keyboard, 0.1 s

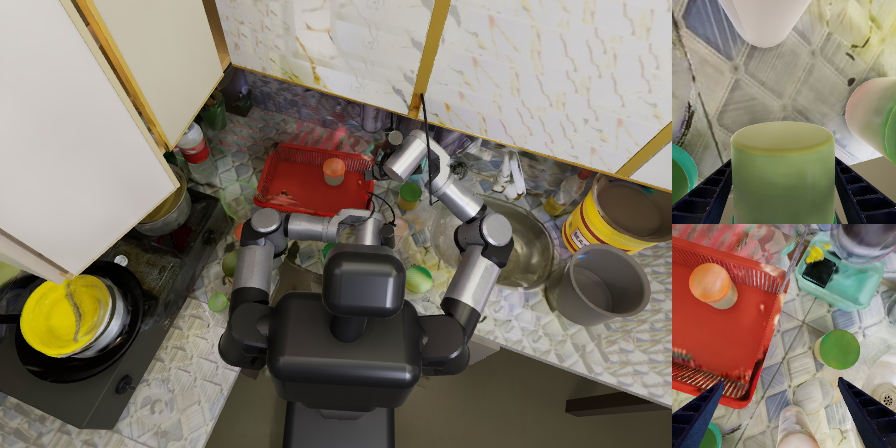R 173 1026 711, -7 88 48, 99 -1 15, 103. L 149 1208 479, 22 97 9, 84 -14 -53, 82. Camera 1269, 1 88 47, 100 -1 0

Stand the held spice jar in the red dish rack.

L> r3 x41
